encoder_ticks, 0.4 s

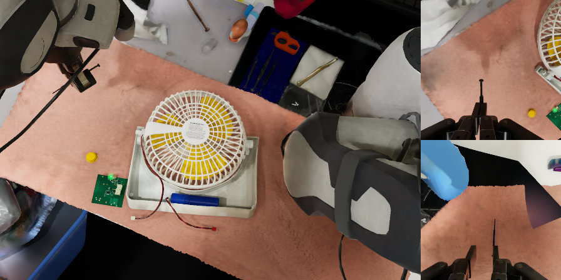R joints 45 16 -18 -136 13 149 65, 454 -83 73, -3 0 -100, -75 -66 3, 26. L joints 23 7 -18 -147 7 154 34, 459 339 87, 2 0 -100, -58 -82 -1, 4. Camera 153 48 867, 34 8 -94, 32 -95 4
2555,2231,1846,506,2192,3739,2787,26,2304,2131,1847,379,2125,3801,2435,4

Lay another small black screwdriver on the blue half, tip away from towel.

2546,2288,1876,466,2240,3852,2803,26,2296,2197,1818,476,2169,3746,2578,0
